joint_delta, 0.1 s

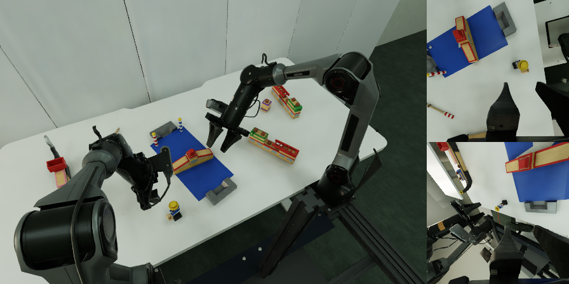R joints 23 101 -65 50 66 5, 243 -37 189, -26 68 -69, -22 -74 -64, 50. L joints -17 82 -45 -17 55 96, 211 182 152, -3 -25 -97, -97 24 -3, 56. Camera -179 207 804, 55 -30 -78, -48 -88 0

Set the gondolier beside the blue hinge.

R500500500500500500501 L441512528492487528501
